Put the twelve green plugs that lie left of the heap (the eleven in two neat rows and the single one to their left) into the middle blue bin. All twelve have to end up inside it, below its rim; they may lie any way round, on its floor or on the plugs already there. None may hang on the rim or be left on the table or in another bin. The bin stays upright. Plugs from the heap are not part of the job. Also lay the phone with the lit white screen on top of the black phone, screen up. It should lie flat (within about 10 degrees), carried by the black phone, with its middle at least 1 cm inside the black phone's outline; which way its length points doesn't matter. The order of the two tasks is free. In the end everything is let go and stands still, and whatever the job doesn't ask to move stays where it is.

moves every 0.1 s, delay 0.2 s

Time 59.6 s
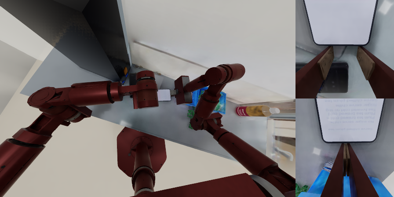C579 R550632284490600498496501600000e577612241 L506632281508600501506500400039e432567263 E492580

R498490499500494500500 L504489491500494499500
R499494498500489500500 L505494485500490499500
R499497498500493501500e503500503 L504498490500494499500e500497501
R499500498500496501500 L504499493500496499500e500495502
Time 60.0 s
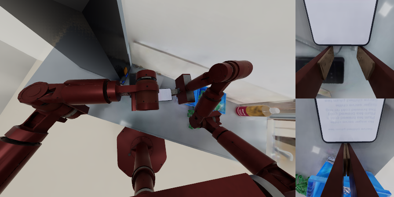C579 R550627284491600498489501599000e574610244 L507628279508600501512500401039e431563265 E492580

L503499497
L503499499
L503499500
L502499500
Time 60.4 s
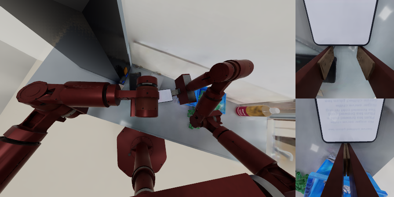C579 R550627283490599497484501599000e575610245 L507628276508600501517500402039e431562265 E492580

L502499500
L503500500
L503500500
L503499500
L503499500 B500503506
L502499500 B501507511
L502499500 B502510515
L503499500 B503513518
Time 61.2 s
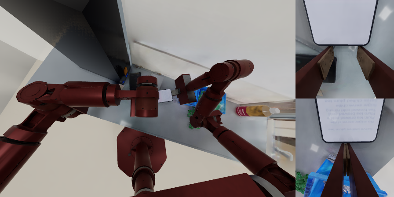C579 R550627283490599497484501599000e575610245 L507628276508600501517500402039e431562265 E492580

L503499500 B504514519
L502500500 B504514520
L502500500 B504514520
L503499500 B504514520
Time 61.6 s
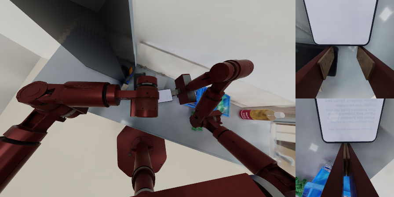C579 R550627283490599497484501599000e575610245 L507628276508600501517500402039e431562265 E492580

L503499500 B504514520
L502499500 B504514520
L502499500 B504514520
L503499500 B503514520
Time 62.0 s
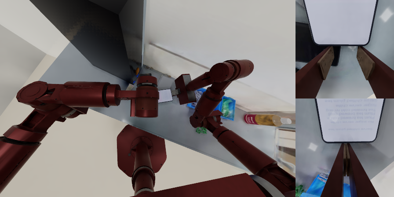C579 R550627283490599497484501599000e575610245 L507628276508600501517500402039e431562265 E492580

L503499500 B503514520
L502499500 B503514520
L502500500 B504514520
L503500500 B504514519
